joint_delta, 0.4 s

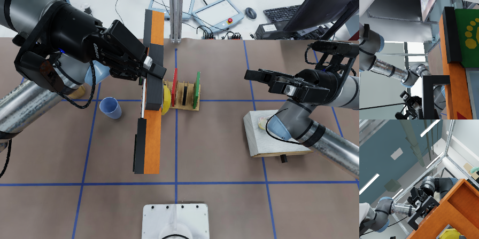R joints 48 -68 97 38 113 83, 392 -170 510, -1 97 23, 74 16 -65, 87. L joints -56 -140 -92 -192 -151 47, 380 29 548, -33 -90 -30, 10 28 -95, 15. Camera 191 -3 820, 35 -2 -94, -2 -100 2

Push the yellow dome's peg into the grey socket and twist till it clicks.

R506496505503503507501 L500500500500500500485
